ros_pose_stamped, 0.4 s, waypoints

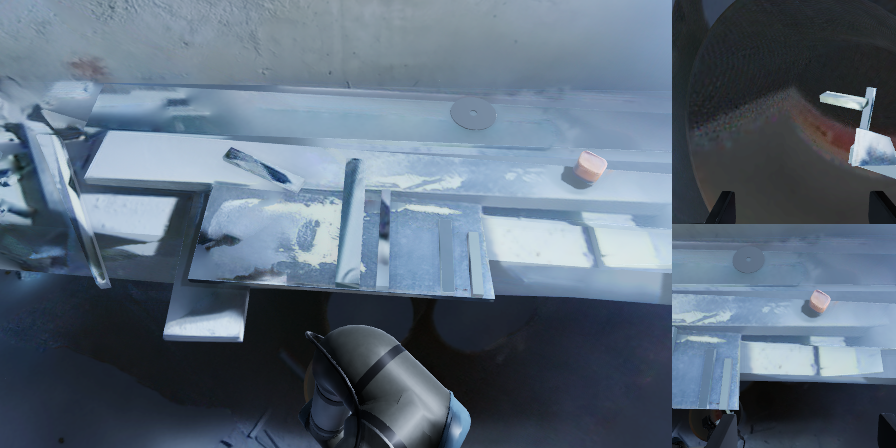R 379 -360 421, 47 -1 -88, -1 -100 1, 88. L 344 -6 -528, 43 37 -82, -62 -53 -57, 86. Camera 73 -2 762, 53 4 -85, 5 -100 -2
right_pose: {position: {x: 0.3786, y: -0.3598, z: 0.4213}, orientation: {x: 0.970, y: -0.003, z: 0.243, w: 0.006}}
right_gripper: {position: 0.0875}
left_pose: {position: {x: 0.3438, y: -0.0062, z: -0.5279}, orientation: {x: -0.867, y: 0.399, z: -0.123, w: 0.273}}
left_gripper: {position: 0.0858}

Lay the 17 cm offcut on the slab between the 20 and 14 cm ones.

right_pose: {position: {x: 0.3786, y: -0.3597, z: 0.4213}, orientation: {x: 0.970, y: -0.003, z: 0.243, w: 0.006}}
right_gripper: {position: 0.0876}
left_pose: {position: {x: 0.3452, y: -0.0072, z: -0.5279}, orientation: {x: -0.867, y: 0.398, z: -0.125, w: 0.273}}
left_gripper: {position: 0.0857}
